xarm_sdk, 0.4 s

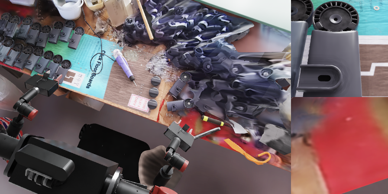R 372 -403 105, 63 -20 -75, -34 -94 -3, 70. L 398 403 108, 80 0 -59, 1 -100 1, 70. Camera 155 -252 1304, 24 9 -97, 34 -94 0
right.set_servo_cartesian([371.7, -402.7, 105.1, -177.9, -41.5, -21.0])
right.set_gripper_position(850)
left.set_servo_cartesian([398.2, 403.0, 107.5, 179.5, -53.5, 0.8])
left.set_gripper_position(850)

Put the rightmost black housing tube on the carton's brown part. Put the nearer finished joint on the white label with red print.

right.set_servo_cartesian([396.9, -395.3, 106.4, -176.9, -37.6, -29.6])
left.set_servo_cartesian([400.4, 402.8, 106.8, 179.2, -47.9, 1.0])
